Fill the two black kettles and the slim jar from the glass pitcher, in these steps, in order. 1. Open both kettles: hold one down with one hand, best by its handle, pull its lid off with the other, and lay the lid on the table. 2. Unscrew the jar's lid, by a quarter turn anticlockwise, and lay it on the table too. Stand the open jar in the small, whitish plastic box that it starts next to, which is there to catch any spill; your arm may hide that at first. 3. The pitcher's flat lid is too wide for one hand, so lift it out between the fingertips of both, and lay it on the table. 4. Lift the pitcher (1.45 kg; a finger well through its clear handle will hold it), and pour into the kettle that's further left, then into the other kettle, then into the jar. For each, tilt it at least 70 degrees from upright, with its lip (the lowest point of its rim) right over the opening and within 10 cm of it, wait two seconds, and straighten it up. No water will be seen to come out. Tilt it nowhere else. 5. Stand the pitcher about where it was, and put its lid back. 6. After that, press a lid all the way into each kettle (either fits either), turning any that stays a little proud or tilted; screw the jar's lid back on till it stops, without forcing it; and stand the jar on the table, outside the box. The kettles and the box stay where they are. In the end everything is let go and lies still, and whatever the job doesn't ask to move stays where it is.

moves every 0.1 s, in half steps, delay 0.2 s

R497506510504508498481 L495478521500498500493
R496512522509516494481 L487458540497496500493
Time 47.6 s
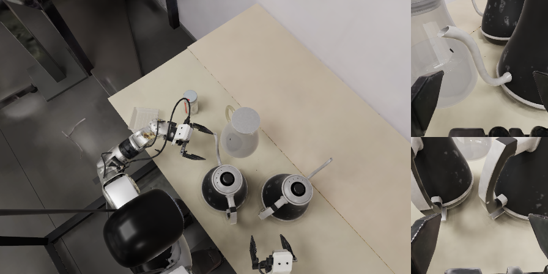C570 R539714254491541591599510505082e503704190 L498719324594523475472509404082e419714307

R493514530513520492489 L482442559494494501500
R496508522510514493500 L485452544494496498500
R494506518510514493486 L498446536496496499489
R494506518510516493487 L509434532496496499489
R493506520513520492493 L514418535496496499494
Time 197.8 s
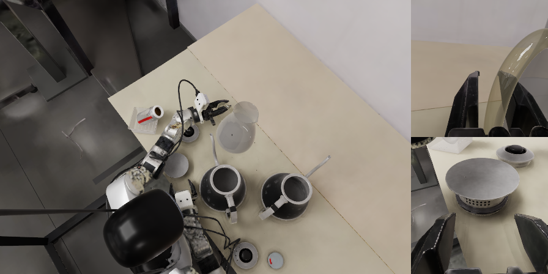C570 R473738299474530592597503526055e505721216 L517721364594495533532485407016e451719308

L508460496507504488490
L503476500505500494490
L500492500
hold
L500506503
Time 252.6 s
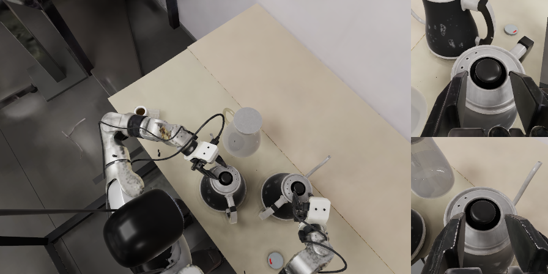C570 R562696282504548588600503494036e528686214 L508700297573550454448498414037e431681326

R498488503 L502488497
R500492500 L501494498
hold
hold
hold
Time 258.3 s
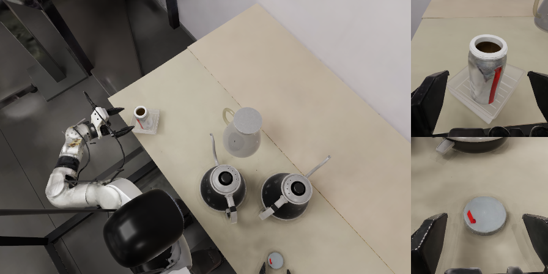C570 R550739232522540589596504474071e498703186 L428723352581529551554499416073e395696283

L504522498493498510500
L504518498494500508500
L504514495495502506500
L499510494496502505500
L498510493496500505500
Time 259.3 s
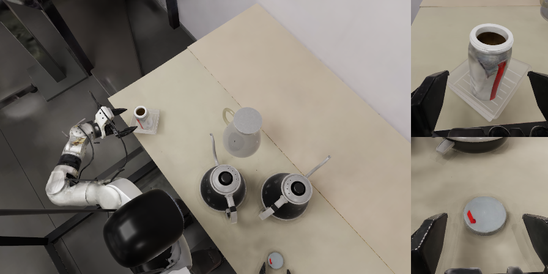C570 R550739232522540589596504474071e498703186 L429726353578535551555499417073e395696285

hold
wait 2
R505512514 L514512508
R508522526 L526522515
R510526527 L530526517
R504526515 L524524515
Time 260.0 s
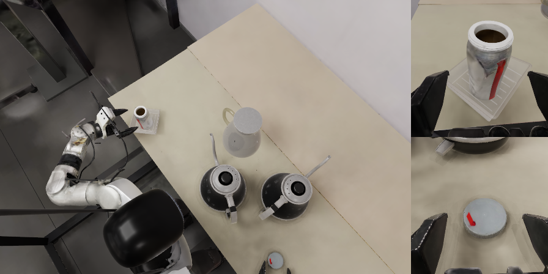C570 R550740233522540589597503474071e499704186 L431727354578536551555499416073e395696285

R501522508 L519520514
R501518506 L516516512
R501512506 L514512511
R499510504 L510510507
R499506502 L511506508
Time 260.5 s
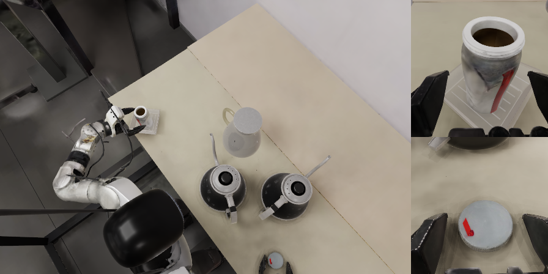C570 R551744237522540589596504474071e500707190 L436732357578536551555498416073e397700289

R497506500 L513506510
R497506500 L516506509
R497504500 L512504507
R497504500 L508502506
R497504500 L505500504
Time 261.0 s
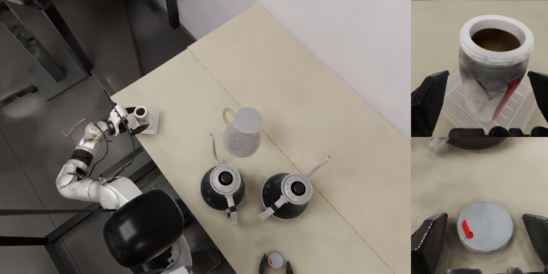C570 R552744237523539589597503474071e501708190 L438733358578536551555498417073e398701290

R497504500499500502460 L503500502500502500460
R498504499499498502460 L503500502500500500460
R496504499499498502460 L503498502501500498460
R496504499499498502460 L503498500501500498460
R497504498499500502460 L503498500501502498460
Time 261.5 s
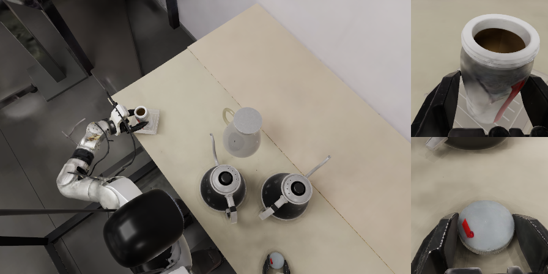C570 R552744238523540589596503474050e501708190 L439734359578537551555498417050e398701291

R497504498499500502460 L501498498500500500460
R498502499 L500500500
hold
R498504499
hold
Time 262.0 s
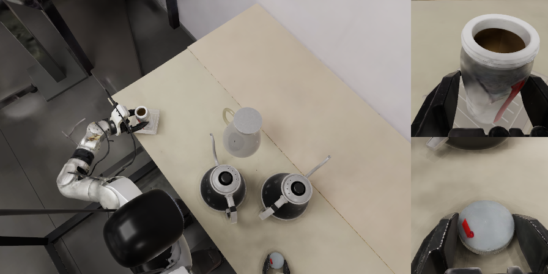C570 R552744238523540589596503474050e501707190 L439734359578537551555498416050e398701291

R496478502 L499460502
R495456504500498500490 L499422502
R481420526506482499490 L511404496501508496490
R478388553515468496490 L523408492502516494490
R476382562518462493490 L528438486501522496490
R474398558518466496490 L531458481501526496490
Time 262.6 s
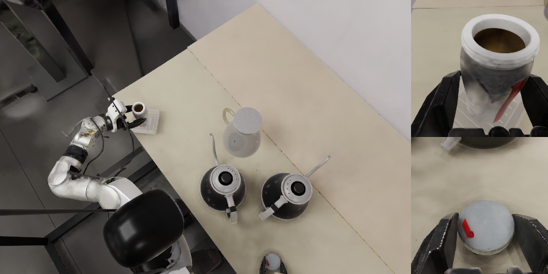C570 R548739238515544589598506481050e500703187 L439724358578539548553499415050e395694291

R478410551516472495490 L530474480501528496490
R478410553516472495490 L529478477501528498490
R477410555518470493490 L531480475501530498490
R478416551518470496490 L531482475501528498490
R475420551518470496490 L535484473501530498490
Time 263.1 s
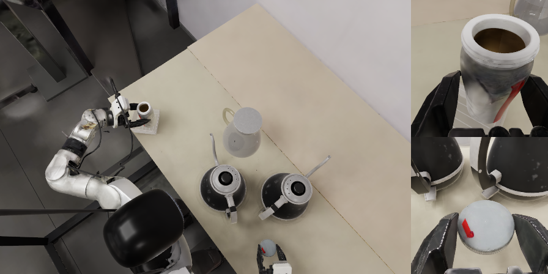C570 R541722248491538592600507507050e505695186 L446717353587539531534498406050e396690294

R474422553517470497490 L537486470501530498490
R473430550515472496490 L535490469500528500490
R470434550516472499490 L539494464500528500490
R467434555516468499490 L545494459500532500490
R470438550516470499490 L544496461500530497490
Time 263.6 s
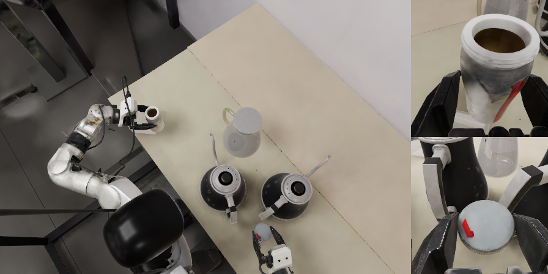C570 R534709259470531590595506530050e511693190 L454714347592538511513498401050e397689298

R466444552513470500490 L544500461498530499490
R464446555514470501490 L547504457498530499490
R465448554513472500490 L544504458500528500490
R462456554510472500490 L539506457500528497490
R462460559510470500490 L538508459500530497490
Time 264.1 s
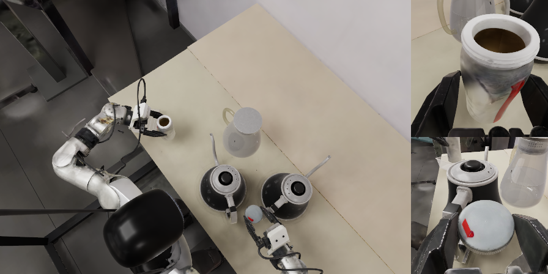C570 R527699270449524582585504552050e519694199 L465714338592538490490498401050e400689303

R463462560510472497490 L537508460498530499490
R463468560507474498490 L533510462500530500490
R459472562505474496490 L529510464500528500490
R456474567505472496490 L529510464500530500490
R473480543505482496490 L518508479499518502490
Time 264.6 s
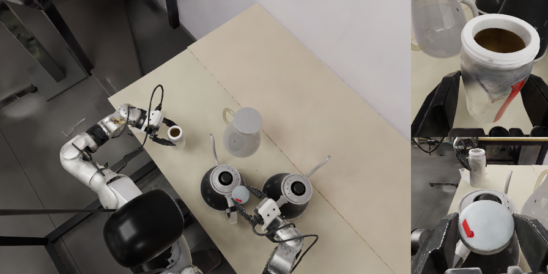C570 R517694283431521569571503570050e525695212 L474715329588537470468498405050e403690308

R473484543505484494490 L514506481500518500490
R465484551504480491490 L517506477500522500490
R451480566504474491490 L523504475501528498490
R469484549503484492490 L514508481499520502490
R468492546502486491490 L511510481499518502490
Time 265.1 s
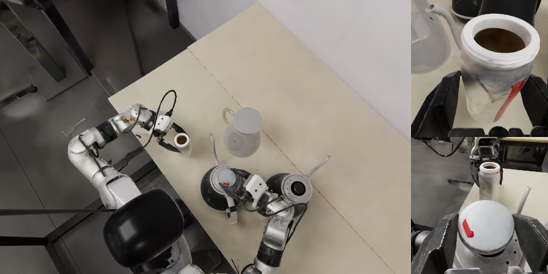C570 R508693294420523555557504582050e527695227 L479716324581536455452499412050e408691312

R461492553501482488490 L514508478499522502490
R449490562502478487490 L519504477503526500490
R467490548504484488490 L512506484502520501490
R473492540504488488490 L504506491500510503490
R474490535504490488490 L500504497
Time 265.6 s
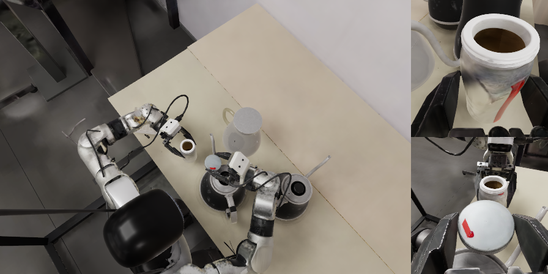C570 R498695305414530541545506589050e525692242 L483718319573536442438499422050e413692316

R471488536504490488490
R477486531504492491490e488466533
R481484526506492492490e490468527 L502496501
R482480521508492496490 L502496501
R483480520508494496490 L502496501
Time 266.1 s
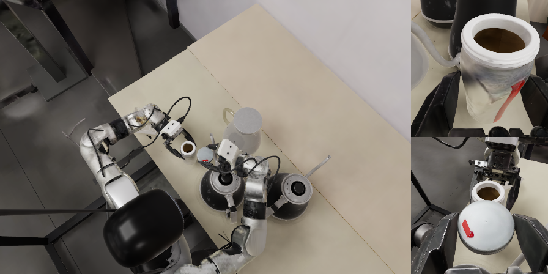C570 R492698311414538534539507592050e522689250 L483719318571537440436497423050e414693317

R483478520508494496490
R483478520508494496490
R485478521509494494490
R488478516511494496490
R493476512511496496490
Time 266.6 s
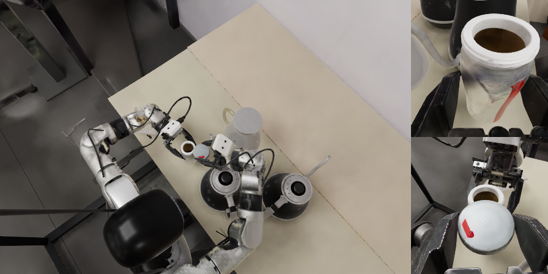C570 R489699314413540530536508593050e520687254 L483718318571537440436498423050e414693317

R494476508510496497490
R494476508510496497490
R494474508510498497490
R494474508510498497490
R494480505508498499490
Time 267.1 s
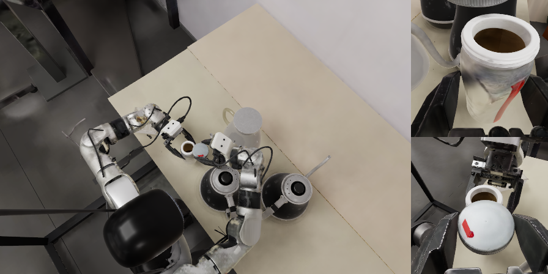C570 R489699315413540529535508593050e519686256 L483718318571537440436498423050e414693317

R495486504506498502490
R496490502
R497494500
hold
hold
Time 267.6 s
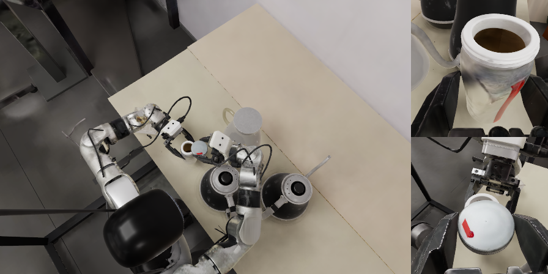C570 R488696315413540530534504594050e519685256 L483718318571537440436498423050e414693317

hold
R489504504
R477506508
R470510510
R466512509
R468516509
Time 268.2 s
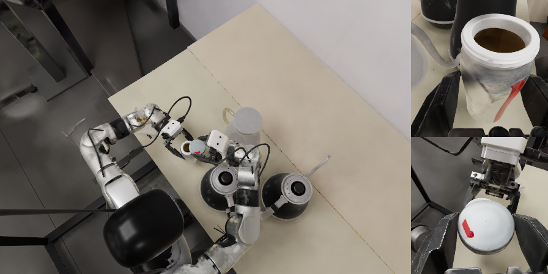C570 R486696316413539530534503594050e518685257 L483718318571537440436498423050e414693317

R472516507
R482514504
R489516502
R494518501
R496520499
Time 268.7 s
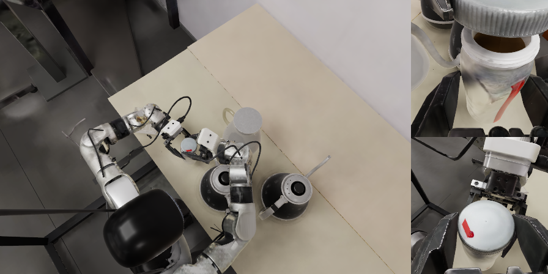C570 R480698318413539530534503594050e516687258 L483718318571537440436498423050e414693317

R498522499
R502520501
R500518500
R502520501
R503518500
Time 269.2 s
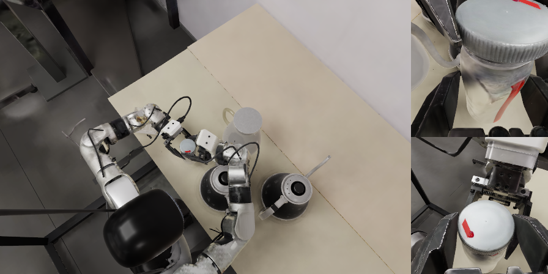C570 R479701318413539530534504594050e516688258 L483718318571537440436498423050e414693317

R503514500
R501514498
R501514498
R501514498
R501514498
R501510498
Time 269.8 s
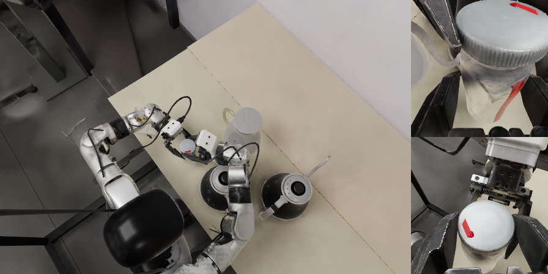C570 R479702319413538530534503594050e516689258 L483718318571537440436497423050e414693317

hold
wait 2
R500500503500516500490 L500500500500484500490
R500500503500530500490 L502500501500468500490
R497498500500538500490 L502496501501460498490
R502494504500542500490 L506490505502458497490
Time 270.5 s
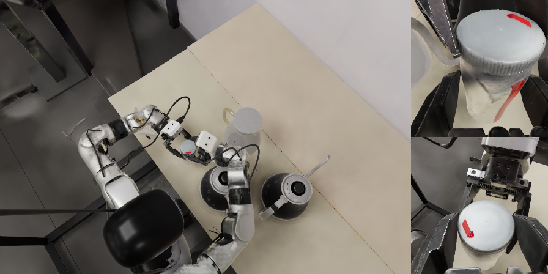C570 R479704319415540534539504592050e517690257 L483719318574537444441497420050e412692316

R502494504502544501490 L506490505502456497490
R503494502502544501490 L506490505502456497490
R503496502500544500490 L505492504502456497490
R504496501501544498490 L505492504502456497490
R504498501500544500490 L503492502502456497490
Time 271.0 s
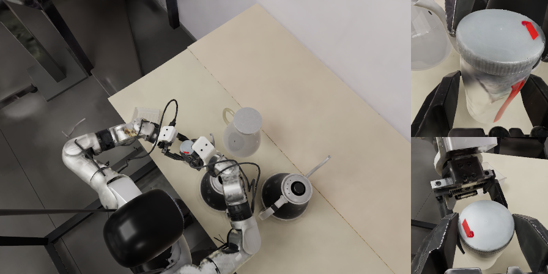C570 R480704319430540559566504575050e520695250 L483719319588538472470497405050e404689308

R504500498500544500490 L502492501502456497490
R504500498498528499490 L502494501501472498490
R504502498498514499490 L501496498501488498490
hold
R501504498
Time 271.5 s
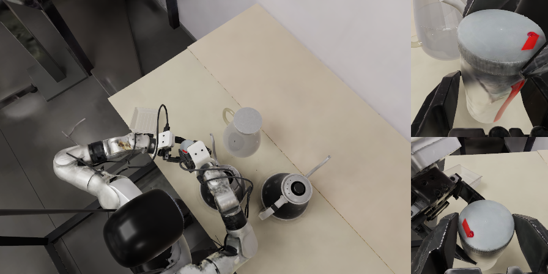C570 R480704320449540576584503554050e519700248 L483719320593538498499498400050e399690302

R501504498
R501504498
R501504498
R501504498
hold
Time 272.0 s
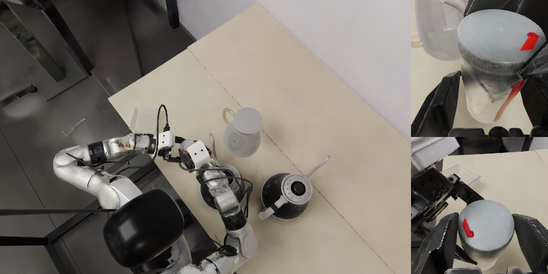C570 R480703320450540577585503553050e519700248 L483718320593537499500498400050e399690301

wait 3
R501502498498504499506
R501502498498510499500
R503502500498512499500
R503502500498514499500
R502502501500514500500
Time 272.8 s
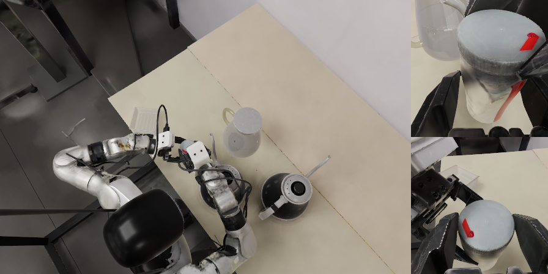C570 R480703320453540579586503550050e518701248 L483718320593537499500498400050e399690301

R503504500500514500500
R503502500498514499500
R503502500498514499500
R503502500498514499500
R503502500500514500500
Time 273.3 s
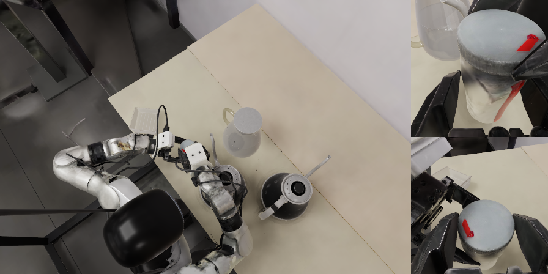C570 R480703320461540583591503541050e516703249 L483718320593537499500498400050e399690301

R503502500500514500500
R503502500498514499500
R503502500498514499500
R504504501498516499500
R504502501500510500500
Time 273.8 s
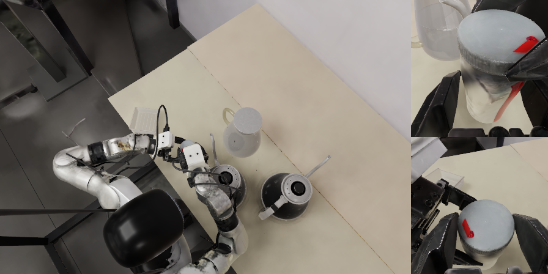C570 R480704320469541586595503532050e514706250 L483718320593537499499498400050e399690301

R504502501500506500500
hold
hold
L499500502500494500490
L499500502500490500490
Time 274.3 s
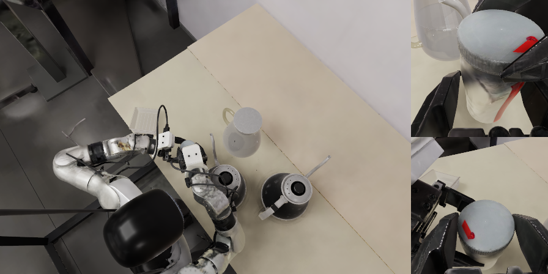C570 R481704320474541588596503527050e512707251 L483718319593537499499498400050e399690301

L499500502500486500490
L500500503500484500490
L499500502500482500490
L500502500497484500490
L500502497497490500490
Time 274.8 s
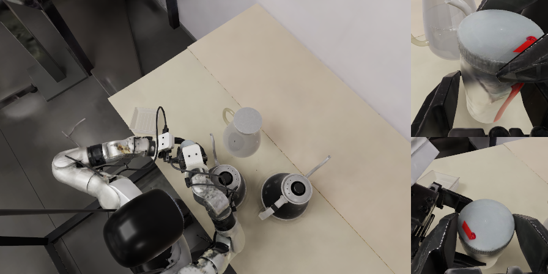C570 R481703320474540588596503527050e512707251 L483718320593537507507500400050e398690300

hold
hold
hold
hold
R500500500500500500522
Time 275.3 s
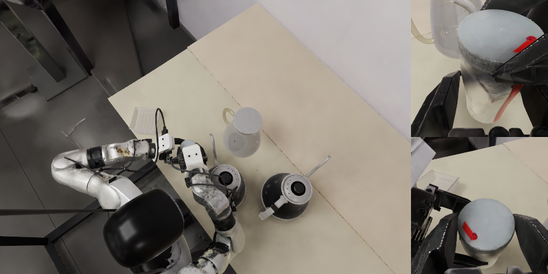C570 R481704320474540588596503527050e512707251 L483718320592537512513500401050e398691299

R500500500500500500522
R498494503502500501514 L497508498
R492494501 L498504499
R493494500
R493494500
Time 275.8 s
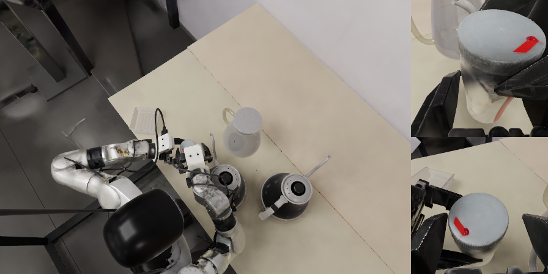C570 R482705320477542588597502525071e512707250 L483718320592536512514499401050e398691299

R494494501
R497494500
hold
R506476485
R512456467
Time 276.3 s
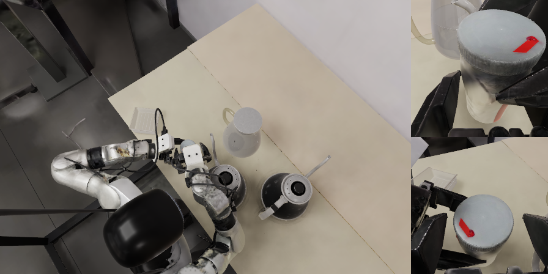C570 R481705320475542587597502526071e512707251 L483718320592536512514499401050e398691299

R524452448503500502500
R535462436505500504500
R540472435506500505500e547490440
R547478440508502506500e548490426 L501504526500498500490
R552480446508504509500 L500506550500494500490e512496521
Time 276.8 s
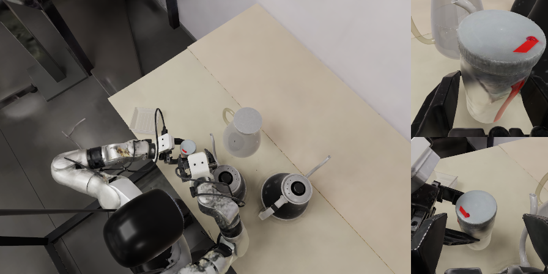C570 R486697311475540588597503526071e515706247 L483718320592536512514499401050e398691299

R554480450509504512500 L500508567498492499490e515498526
R543482465508504509500 L500504550497494498490
R547486463506508505506 L502502558498492496490
R554490458506512502506e508496426 L502504568500490497490
R568494448506514502500e504494411 L501504583501488496490
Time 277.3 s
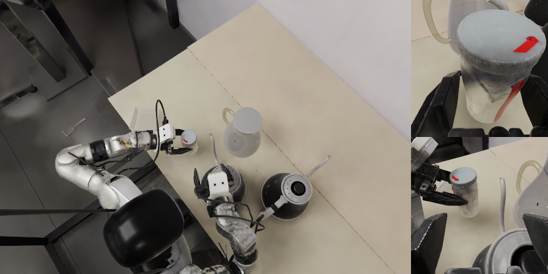C570 R497694300476535591597507523073e522705232 L483719330592536515516499401050e400691303

R546490464506510502500 L499504562500492497490
R547490463508512499500 L498504563500490497490
R553496455507514498500 L500504570500488497490
R567502443504520498500 L501504586500484497490
R553496459504516495500 L498506563498488499490
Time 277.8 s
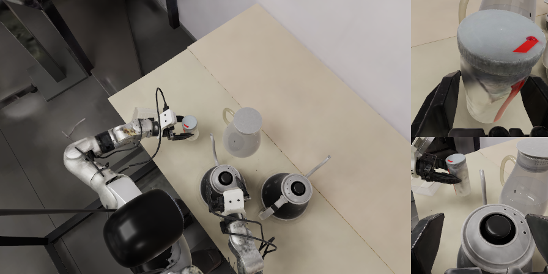C570 R508694290482532593598509516077e522705217 L483720344592534521523499403050e404693308

R549500457502514494500 L495510564500484500490
R550508450502514494505 L495512571500482500490
R559516437500518493500 L497512585502478501490
R548506456503516492500 L492516564499482504490
R546510454502514491500 L491522553498484506490
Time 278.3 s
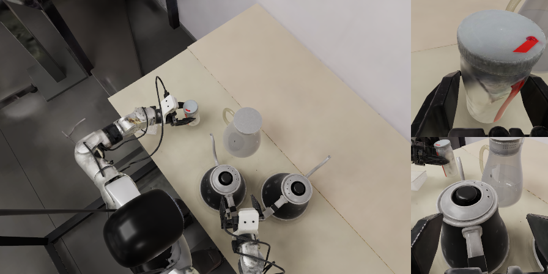C570 R518696278491532594599509506080e515707204 L484722359589533531534497406050e410696313

R545518446499510492500e453492446 L491526553501482506490
R552530434496512492500e442490440 L494526562502480504490
R543516452499510492500 L494522548502486504490
R537516457500508493500 L494516528502492504490
R529522457499504494500 L496512512
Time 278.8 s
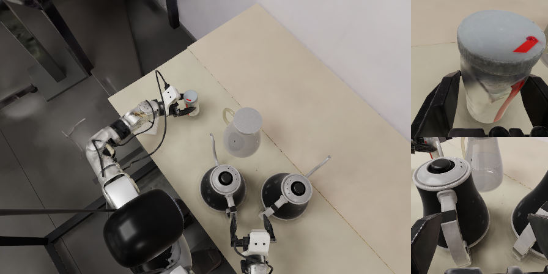C570 R526701267499532595600507498081e505707193 L482728371584536541545497411050e416699316

R531528455498504496500 L501504506
R527522460499504494500 L504498508
R522518467498504496500 L504496508
R519516471498504496500 L504494508
R515514479 L504494505
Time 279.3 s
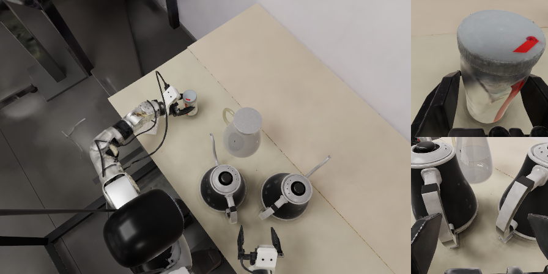C570 R531705259502531595600505496081e498707189 L481732373582538543548497412050e418701316

R511510486 L504496505
R507508490 L505500504
R503506492 L505502506
R503506492 L505504506
R502506494 L504504505
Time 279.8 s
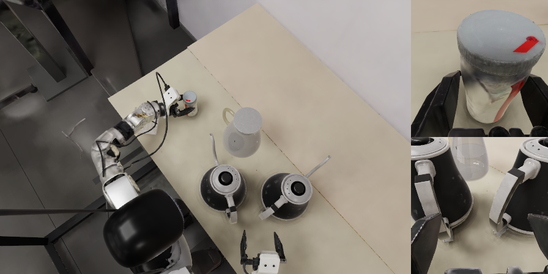C570 R533707256503530595600504495081e496708188 L481734373582538543548497412050e419702316

R504506495 L502502504
R502504497
R502502497
hold
hold
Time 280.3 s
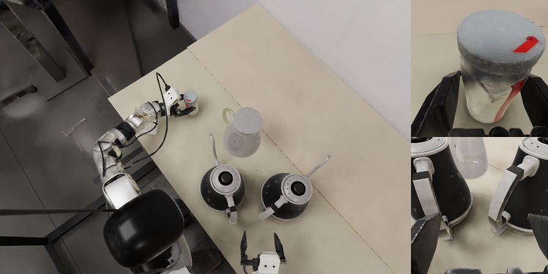C570 R533707255504531595600504495081e496707188 L482734374582536544547498412050e420704316

hold
hold
L500502500499500502533
L500502500499500502533
L500500500500500500527
